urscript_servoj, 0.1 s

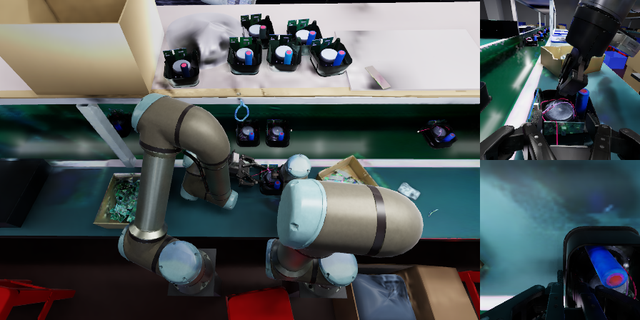R joints 84 -89 153 -174 -89 -5, 372 -129 34, 34 0 -94, 0 100 0, 13. L joints 67 -49 140 -221 -148 -135, 368 -27 65, -2 -91 -40, -100 2 1, 64. Camera -126 37 1038, 50 2 -86, 2 -100 -2
servoj([1.4608, -1.5608, 2.6774, -3.0427, -1.5458, -0.0910]) # right
rq_move(217) # right
servoj([1.1660, -0.8571, 2.4362, -3.8645, -2.5843, -2.3555]) # left
rq_move(67) # left

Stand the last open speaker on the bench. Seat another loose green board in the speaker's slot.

rq_move(215) # right
servoj([1.1693, -0.8652, 2.4384, -3.8554, -2.5868, -2.3510]) # left
rq_move(48) # left
